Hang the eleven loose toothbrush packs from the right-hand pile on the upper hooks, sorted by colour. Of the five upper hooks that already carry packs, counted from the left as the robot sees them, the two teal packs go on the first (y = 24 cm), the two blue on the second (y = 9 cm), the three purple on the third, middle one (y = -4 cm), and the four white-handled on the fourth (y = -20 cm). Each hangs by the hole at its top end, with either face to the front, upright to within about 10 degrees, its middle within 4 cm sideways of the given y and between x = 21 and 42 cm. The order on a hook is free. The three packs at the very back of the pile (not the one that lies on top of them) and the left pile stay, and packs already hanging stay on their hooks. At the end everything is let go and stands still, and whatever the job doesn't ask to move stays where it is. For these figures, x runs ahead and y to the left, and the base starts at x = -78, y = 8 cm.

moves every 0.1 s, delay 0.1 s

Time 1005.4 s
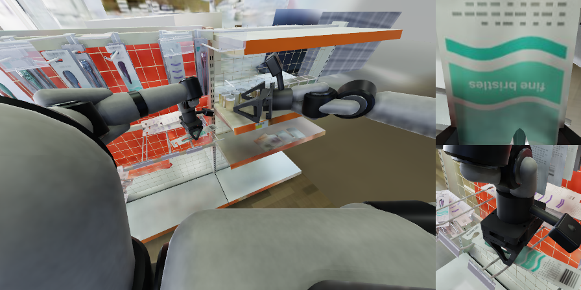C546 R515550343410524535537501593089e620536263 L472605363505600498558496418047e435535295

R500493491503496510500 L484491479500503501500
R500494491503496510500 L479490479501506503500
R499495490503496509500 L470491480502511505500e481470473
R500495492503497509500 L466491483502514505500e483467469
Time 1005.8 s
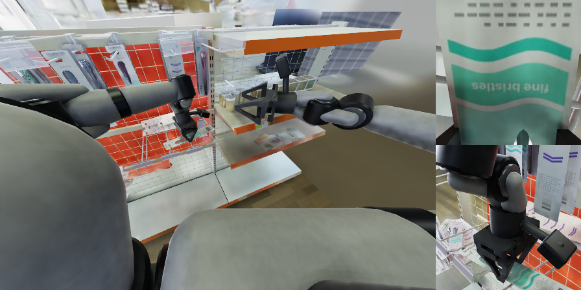C546 R515547340406510531532503595089e621541259 L466601355502600498552497415045e429530288

R500496494502497506500 L471490491503510504500
R500497494502497506500 L470488492504510506500
R500495492503497507500 L470491486503513508500
R500497493502498506500 L474494486501510506500
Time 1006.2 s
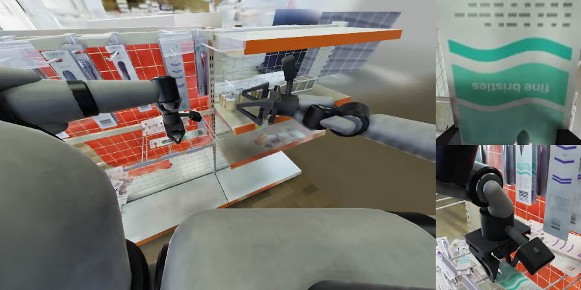C546 R515545338404499528528503596089e622544258 L455598350495600503537505407045e424520278

R500497493502497507500 L471490489503508508500
R500495492503497508500 L470489486504511510500
R499498493502497506500e502498500 L477492487502509508500
R499496492503497506500e502497502 L473489489503507509500
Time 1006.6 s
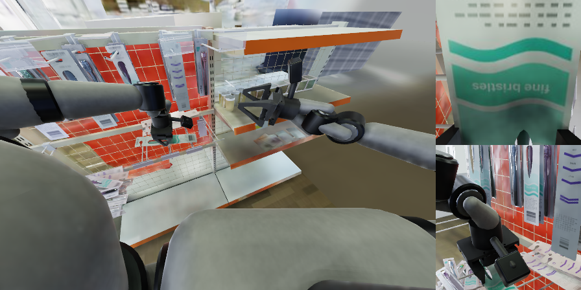C546 R516544336404489526526505597089e622546257 L445594345484598508523512403045e421514268

R499488491506496507500 L471488487505510512500
R499488492505497506500 L479491487503507508500
R499496493502497506500 L476489489504506509500
R499495491503497508500 L472487488505509513500
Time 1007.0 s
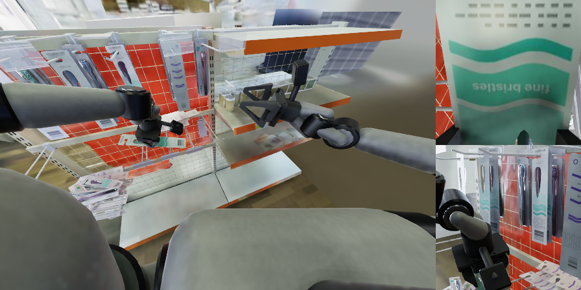C546 R516540334405479523523502597089e622546257 L435590340472595515510519402045e419509258

R499498493502497506500 L481492489503506509500
R498498492502497506500 L479490491504506509500
R499495492503496508500 L475487489506509513500
R499494490503496510500e499494509 L469486484506509515500
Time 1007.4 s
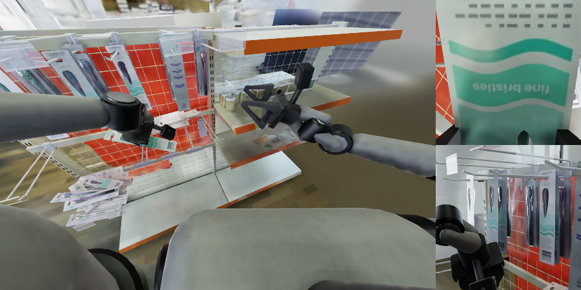C546 R516538331407469519519501598089e622546258 L427586337459588524496525403045e419507249

R500495491502496510500e499492511 L468484486507509516500
R497493491503496505500 L471484488507510516500
R497494494503498501500 L471486486506510515500
R498498497 L470486487506510515500
